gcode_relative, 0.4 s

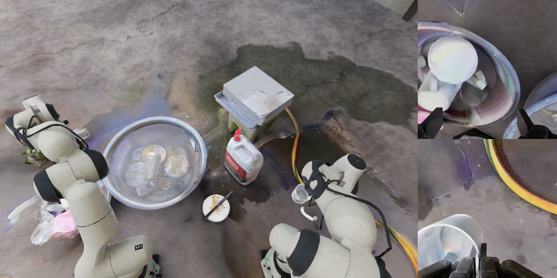R 273 -493 184, 3 8 -100, -15 -99 -8, 5. L 472 663 215, -44 -26 -86, 66 -74 -11, 88. Camera -110 9 1282, 55 -2 -84, -4 -100 0

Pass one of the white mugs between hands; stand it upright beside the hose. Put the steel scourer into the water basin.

T1 G91 G1 X-4.8 Y-29.1 Z-39.8 A-1.2 B0.0 C0.0 S0.3
T2 G91 G1 X0.9 Y30.0 Z-21.9 A2.6 B-1.2 C-3.3 S87.8
